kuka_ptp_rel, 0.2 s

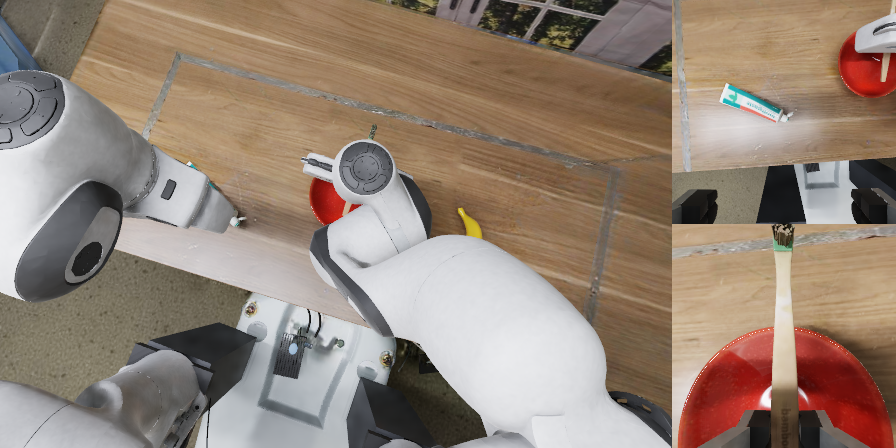R joints 12 26 14 -128 -28 164 94, 506 24 97, 19 6 -98, 2 -100 -6, 14. L joints -1 -38 0 -158 -1 119 46, 328 246 313, -3 -2 -100, -1 -100 2, 78. Camera 291 -10 865, 16 5 -99, 34 -94 0

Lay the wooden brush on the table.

R: PTP_REL {A1 -12.37, A2 1.22, A3 6.40, A4 -1.98, A5 7.96, A6 -0.61, A7 -13.07}
R: GRIP(9.0)
